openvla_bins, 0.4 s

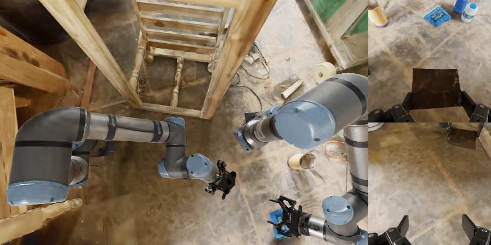R 379 393 853, -60 4 80, 19 -96 19, 87. L 166 264 878, 39 41 83, -44 87 -22, 82. Camera 1229, -1 -20 -98

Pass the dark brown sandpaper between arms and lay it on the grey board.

127 128 128 128 128 128 254 184 185 151 126 147 93 121
